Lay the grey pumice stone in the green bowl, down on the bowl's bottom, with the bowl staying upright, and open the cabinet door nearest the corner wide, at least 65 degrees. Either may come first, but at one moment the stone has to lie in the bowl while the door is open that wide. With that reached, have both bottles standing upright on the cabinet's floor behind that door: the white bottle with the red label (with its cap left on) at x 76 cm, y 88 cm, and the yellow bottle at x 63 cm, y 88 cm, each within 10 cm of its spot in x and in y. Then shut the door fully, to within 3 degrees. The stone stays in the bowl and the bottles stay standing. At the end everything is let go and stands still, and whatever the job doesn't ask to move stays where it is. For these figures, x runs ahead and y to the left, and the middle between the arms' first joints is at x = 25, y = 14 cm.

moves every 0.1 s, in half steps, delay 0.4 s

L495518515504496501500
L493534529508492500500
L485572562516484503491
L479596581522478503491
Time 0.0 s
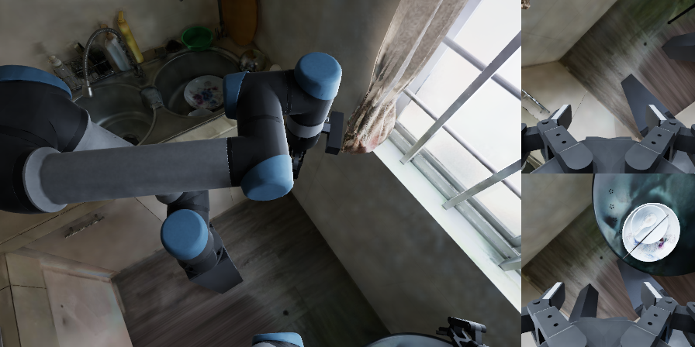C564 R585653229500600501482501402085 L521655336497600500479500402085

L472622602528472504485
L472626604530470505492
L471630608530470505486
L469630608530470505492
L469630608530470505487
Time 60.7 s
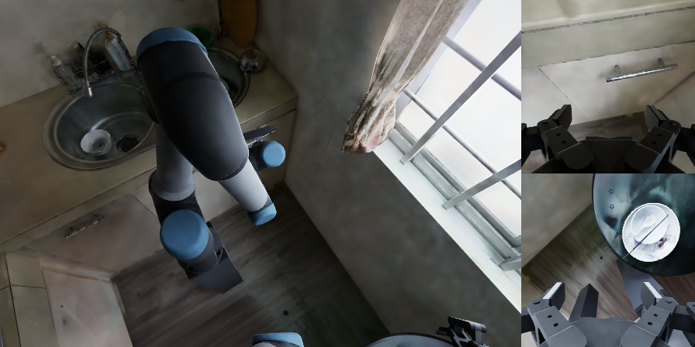C564 R585653229500600501482501402085 L494731393479581555594501535085

hold
hold
hold
hold
hold
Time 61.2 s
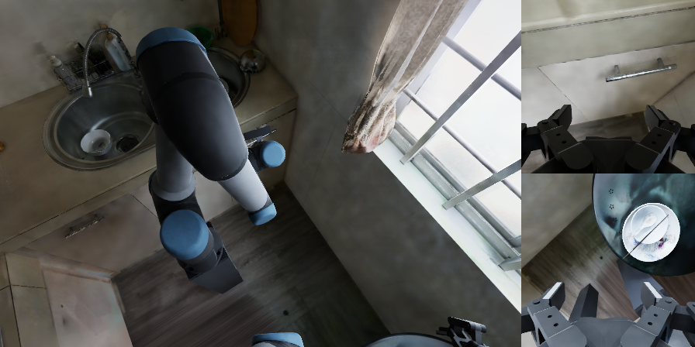C564 R585653229500600501482501402085 L494731393479581555594500534085

hold
hold
hold
hold
hold
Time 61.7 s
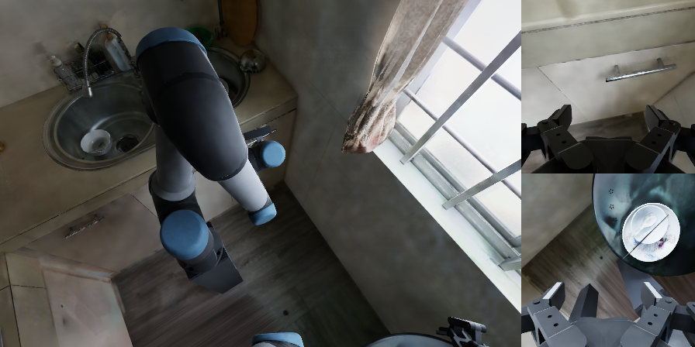C564 R585653229500600501482501402085 L494731393479581556594500534085

done
